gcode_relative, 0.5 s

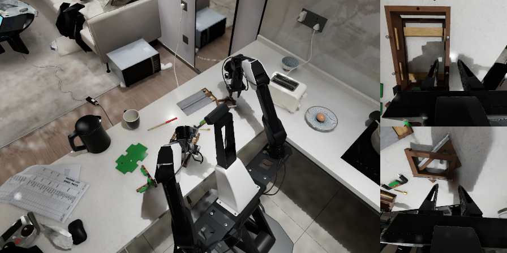R 337 -429 82, -12 10 -99, -50 -86 -3, 43. L 283 2 65, 19 -46 -87, -92 -40 0, 41. Camera -158 469 1154, 41 -42 -81, -72 -69 0

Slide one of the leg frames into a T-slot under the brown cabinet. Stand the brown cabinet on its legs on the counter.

T1 G91 G1 X8.5 Y-6.9 Z-10.0 A1.2 B3.9 C-1.7 S42.2
T2 G91 G1 X0.1 Y-0.8 Z-1.1 A-0.1 B-0.1 C0.2 S40.1
